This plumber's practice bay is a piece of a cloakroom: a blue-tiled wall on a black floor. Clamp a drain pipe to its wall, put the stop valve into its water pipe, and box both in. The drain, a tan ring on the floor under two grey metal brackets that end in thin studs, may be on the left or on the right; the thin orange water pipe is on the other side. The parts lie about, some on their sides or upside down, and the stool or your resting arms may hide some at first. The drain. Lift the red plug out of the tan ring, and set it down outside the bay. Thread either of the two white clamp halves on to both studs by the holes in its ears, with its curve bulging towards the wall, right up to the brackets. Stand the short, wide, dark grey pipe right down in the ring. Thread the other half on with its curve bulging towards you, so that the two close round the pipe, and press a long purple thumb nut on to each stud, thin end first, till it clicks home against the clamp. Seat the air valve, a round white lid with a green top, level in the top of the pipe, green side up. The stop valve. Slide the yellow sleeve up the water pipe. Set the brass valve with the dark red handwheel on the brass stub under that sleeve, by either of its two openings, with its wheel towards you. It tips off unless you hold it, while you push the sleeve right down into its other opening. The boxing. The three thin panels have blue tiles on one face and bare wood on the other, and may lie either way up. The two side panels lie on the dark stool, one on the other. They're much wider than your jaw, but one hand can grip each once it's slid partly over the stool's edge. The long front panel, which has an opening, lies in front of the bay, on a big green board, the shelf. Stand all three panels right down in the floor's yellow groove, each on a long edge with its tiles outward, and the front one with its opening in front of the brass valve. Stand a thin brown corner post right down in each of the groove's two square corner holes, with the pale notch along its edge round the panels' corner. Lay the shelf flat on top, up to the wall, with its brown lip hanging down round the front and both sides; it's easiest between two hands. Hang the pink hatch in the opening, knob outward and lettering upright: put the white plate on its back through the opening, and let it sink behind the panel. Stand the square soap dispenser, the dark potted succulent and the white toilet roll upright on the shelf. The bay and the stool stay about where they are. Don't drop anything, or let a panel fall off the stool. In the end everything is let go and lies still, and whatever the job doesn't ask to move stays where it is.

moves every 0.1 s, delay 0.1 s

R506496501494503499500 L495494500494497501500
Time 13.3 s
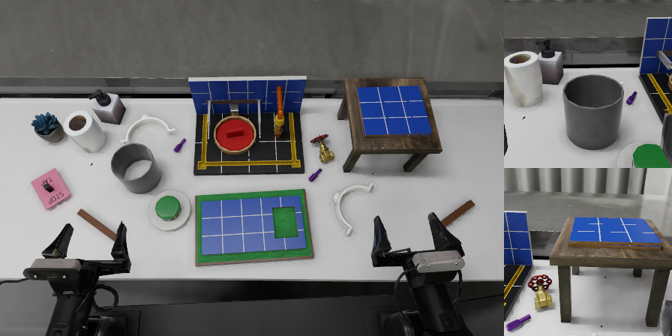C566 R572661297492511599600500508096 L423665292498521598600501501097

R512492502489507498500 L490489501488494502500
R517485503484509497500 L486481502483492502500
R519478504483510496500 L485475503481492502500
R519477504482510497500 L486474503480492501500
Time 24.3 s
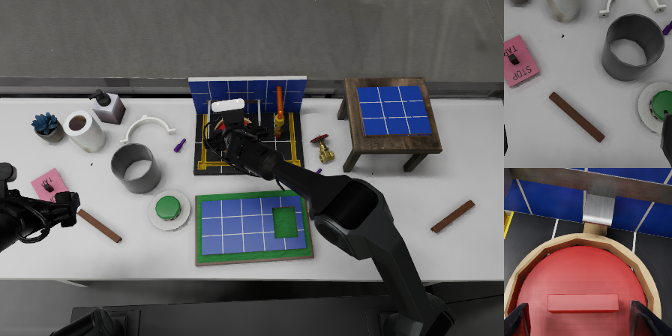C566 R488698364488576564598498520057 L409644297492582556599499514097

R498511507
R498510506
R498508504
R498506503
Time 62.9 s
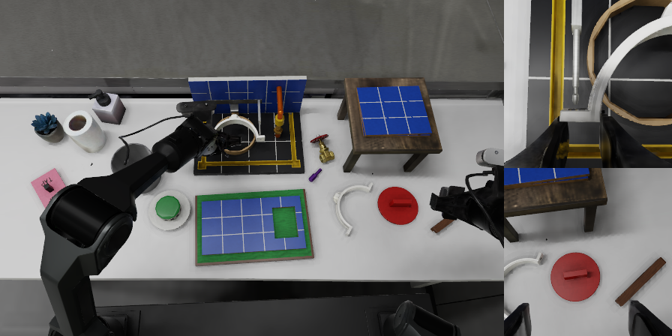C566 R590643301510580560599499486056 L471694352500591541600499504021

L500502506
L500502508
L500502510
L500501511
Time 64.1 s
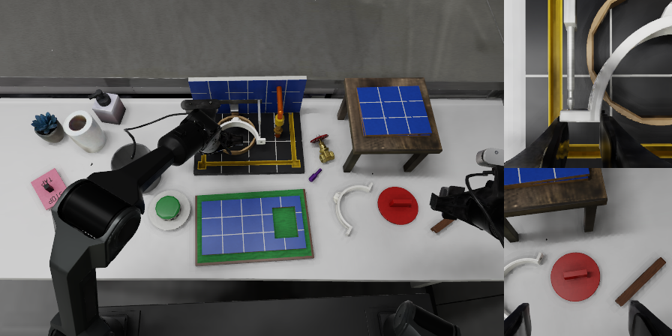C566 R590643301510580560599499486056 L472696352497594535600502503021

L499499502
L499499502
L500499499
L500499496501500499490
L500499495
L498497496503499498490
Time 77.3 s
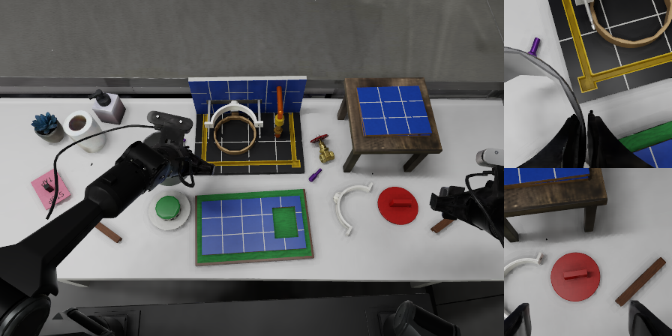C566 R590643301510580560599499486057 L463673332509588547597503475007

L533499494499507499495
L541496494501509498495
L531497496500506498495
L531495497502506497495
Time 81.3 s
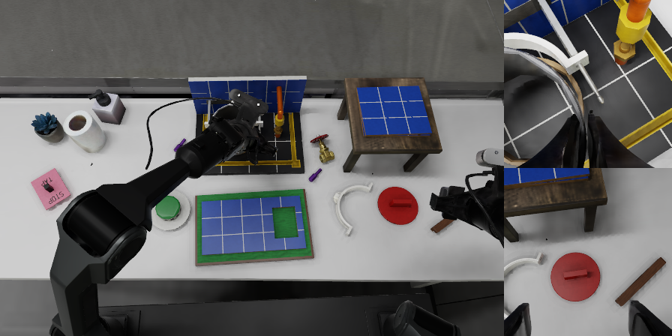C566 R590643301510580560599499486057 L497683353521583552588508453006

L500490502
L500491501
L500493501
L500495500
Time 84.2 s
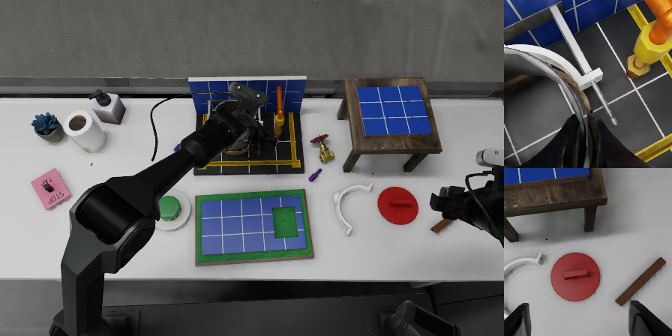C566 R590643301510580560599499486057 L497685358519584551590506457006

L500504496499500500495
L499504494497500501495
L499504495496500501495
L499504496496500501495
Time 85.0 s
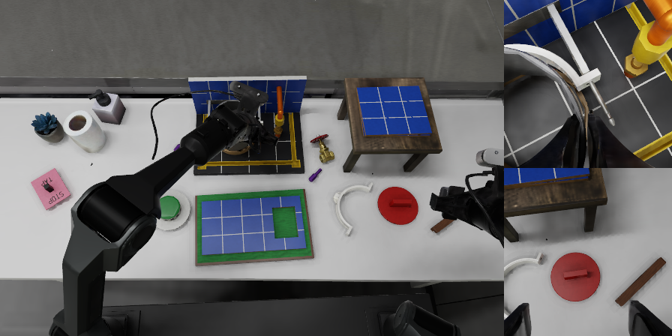C566 R590643301510580560599499486057 L497685359519585548590504457006

L499507498494500501495
L499507498494500501495
L499508498494500501495
L499508498494500501495
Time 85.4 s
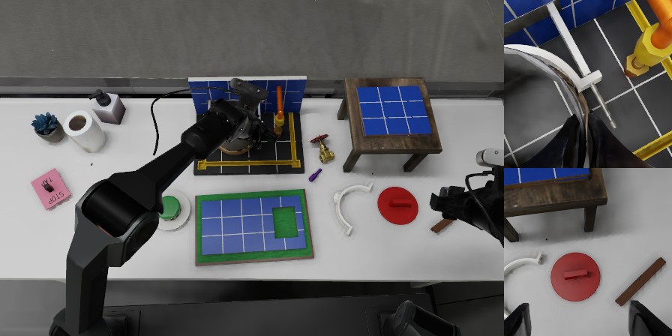C566 R590643301510580560599499486057 L497685359519587545590503456006

L499509499494500501495
L499510499494500501495
L498511499495499500495
L498511499495499500495
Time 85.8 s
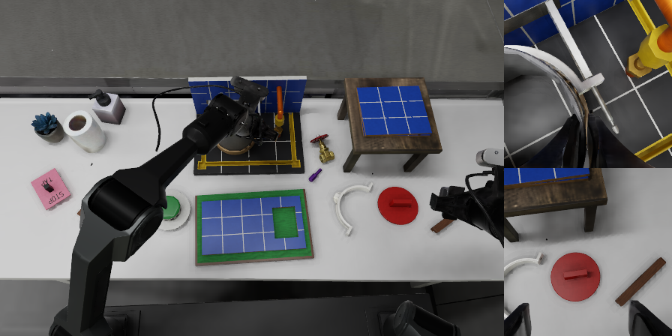C566 R590643301510580560599499486057 L497687360519589541590501456006

L498508499496500500495
L498508499
L498508499
L499506498
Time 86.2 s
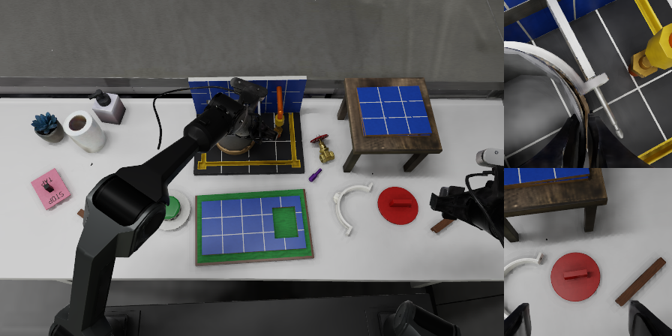C566 R590643301510580560599499486057 L497689361520590539590499457006

L499505498
L499505498
L499505498
L498505498
L499505498
L499505498
L499505498
L498505499
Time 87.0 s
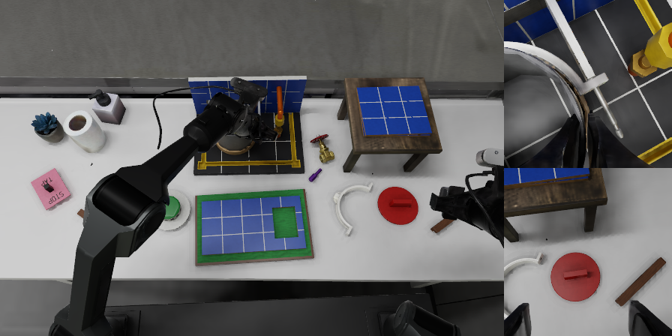C566 R590643301510580560599499486057 L497689361520590539590499456006

L498504499
R498504502499503505483 L499504499499499501514
R495509504499507510483 L499504499499499501512
R492514505498512515491 L499504499499499501508
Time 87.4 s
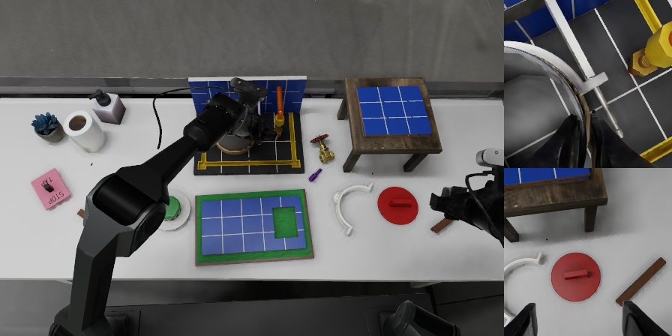C566 R590643301509580560599500485045 L497690361520590538590499456013

R491519506497514519500 L499498499
R491521507496516520500 L499487499
R491520507496516519500 L499480498
R490520507496517519500 L498470497
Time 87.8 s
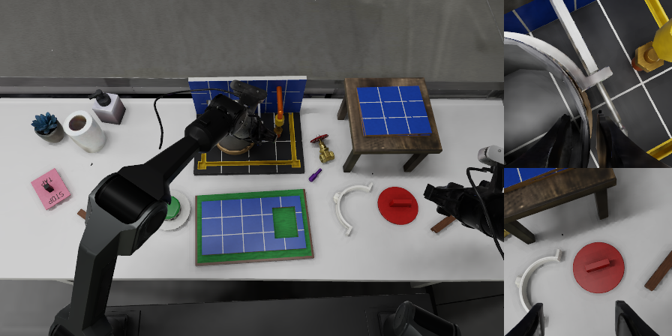C566 R587648302503583556594517470040 L497691360519591537590499457017

R490520506496517519500 L498460496
R490519505495516518500 L487460493502499499500
R489518505495516518500 L476464489501498500500
R492514503496512513500 L477476491
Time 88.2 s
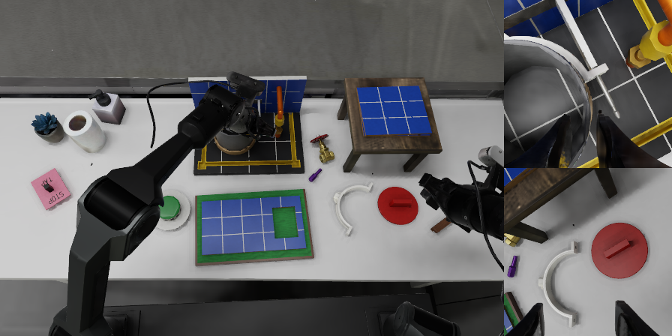C566 R583654303496585552582533453040 L494681359518591537591499458017

R492514502495512513500 L474483488499499501500
R491515502494512514500 L471485484499499501500
R492514502495510512500 L476488486
R492513501495510511500 L475489484499499500500
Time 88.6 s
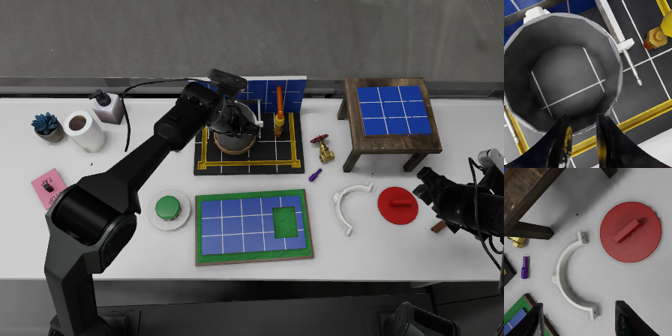C566 R581657303492587549569541441040 L485675354516591537592499461017

R491513500495511511500 L473490481499499500500
R491514500494511511500 L471491480499498500500
R491514499494511511500 L470491478499498500500
R491514499494511511500 L470493477499498500500
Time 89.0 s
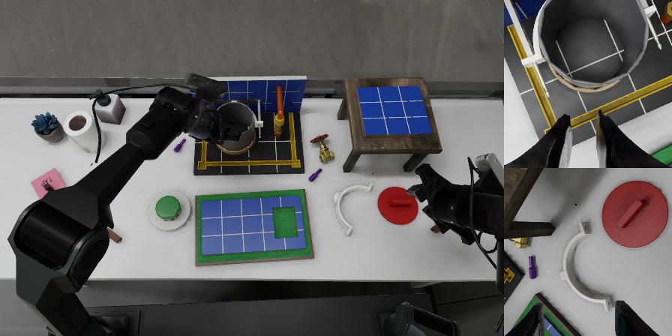C566 R578661304488588546558544431040 L475671347515592536593499464017

R490514499494511512500 L470495475499498500500
R492511499495508509500 L481498484
R492511498494508509500 L481499485500499500500
R492512497494509509500 L477500482499498500500
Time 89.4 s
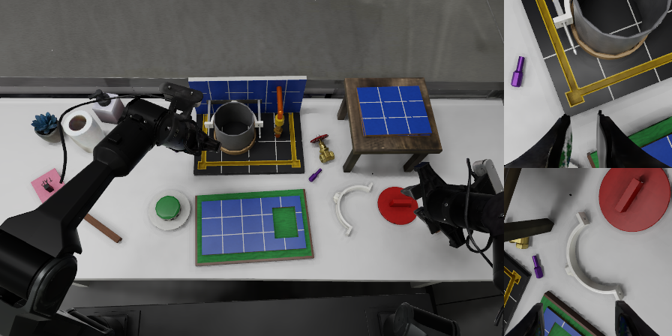C566 R576664304485588544545546423040 L465667339513592536594499467017

R491514497493511511500 L471500478499497500500
R492511497494507508500 L480502485
R491510497494507508500 L479499489499498500500
R491511496493509509500 L474495492500497499500
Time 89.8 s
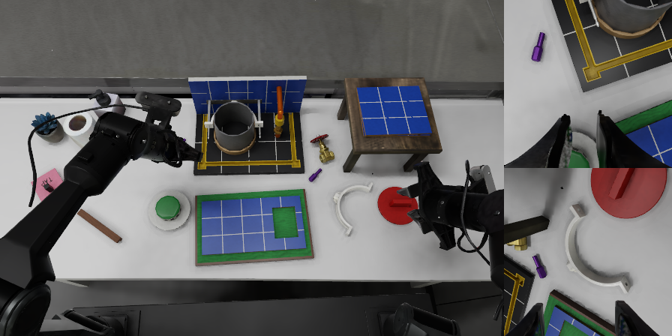C566 R574666304482589542534545417040 L457664333512592537596499470017

R490513496492511511500 L467491490500495499500
R492511496493508508500 L478497492499497500500
R491511495493507508500 L478498491499497500500
R490512495493508509500 L475496490499496499500
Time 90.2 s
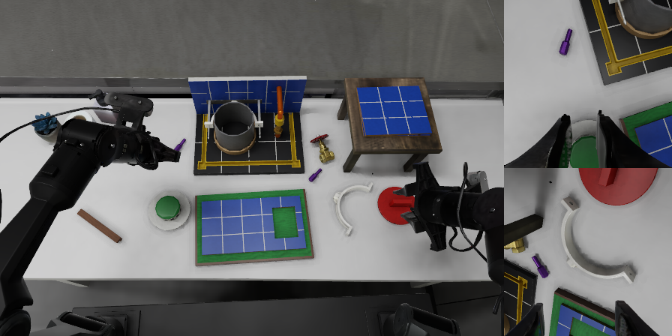C566 R572669303479590538521543412040 L447658330511590542597499476017

R489513494492510510500 L469492489499494499500
R491510494493508508500 L479497493498496499500
R491510494492508508500 L480498490498497499500
R490512493492509509500 L476498487499496499500
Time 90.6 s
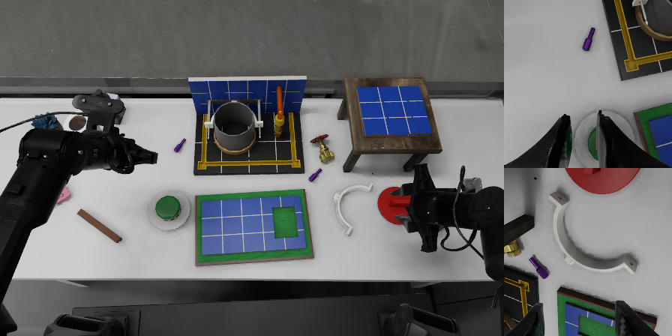C566 R571671303476590536509539408040 L438653326510589545598498483017

R489514493491510510500 L471495484500495499500
R490511493492507508500 L481499491499497499500
R490512493492507508500 L483500489499496499500
R489515492491509509500 L480499485499495499500
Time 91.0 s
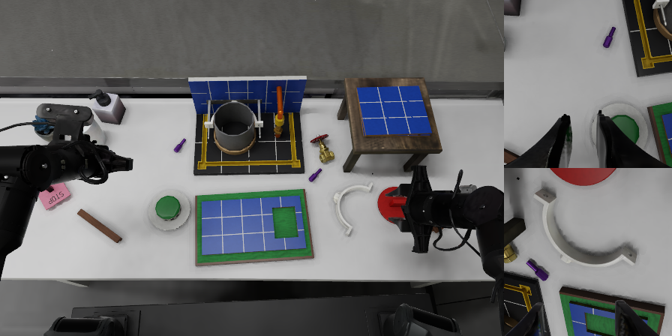C566 R569674303474591533497534406040 L429647320507586550599499489017

R488518492490510510500 L474496481500494499500
R490514492492507508500 L483501488499496499500
R490516491492507507500 L484503487499496499500
R489520490491509508500 L481504484499494498500
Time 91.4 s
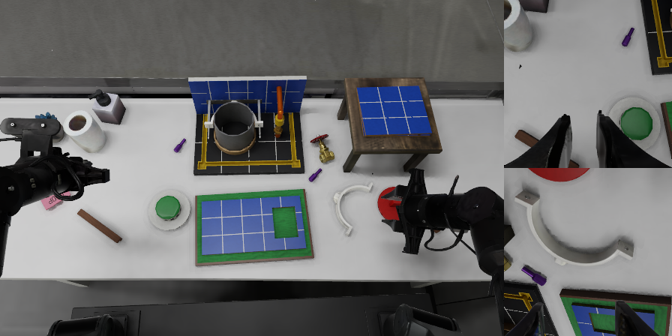C566 R567677302471591531487528405040 L422643313503584554600500496017

R488524489489511509500 L476503479500493498500
R489518490491508508500 L485505488499496498500
R490518489491507507500 L486509488499495499500
R490518488491507507500 L484511487498493498500
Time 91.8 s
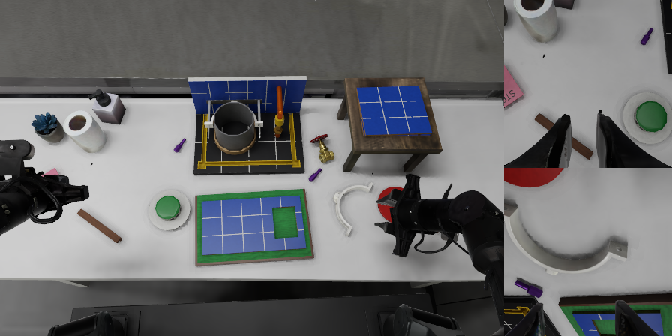C566 R565683302469591528474520406040 L414640304497581558600501505017

R489519487490507507500 L482512486498492498500
R489517487491507507500 L485512489498494498500
R490514488492505506500 L489512495498496497500
R491514487492505506500 L494511503497499496500
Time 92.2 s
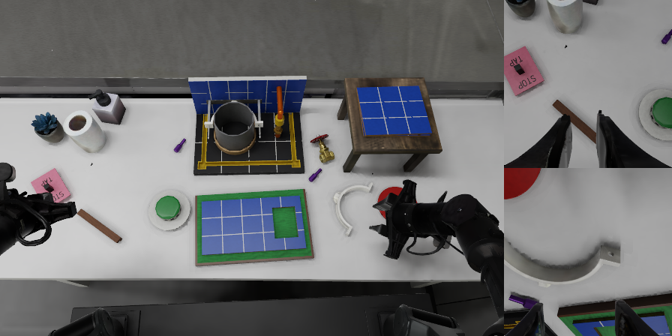C566 R564688301468591526465514407040 L409640296489579560599503515017

R491514486492505506500 L498511508497501496500
R490513485491505506500 L500511511496501495500
R490512485492504506500 L500511511496501495500
R490511485492504505500 L499510511496501495500
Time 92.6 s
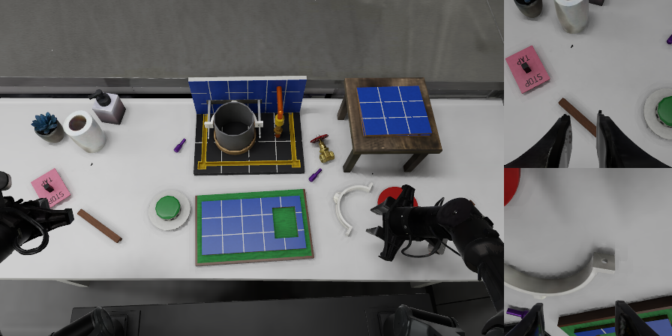C566 R563691299468591525458510410040 L409640294487578561599504516017

R490511485492503505500 L499510511496501495500
R491511486492503505500 L499509511497501496500
R491509486493502505500 L499507508498501497500
R491507487494501505500 L499503505
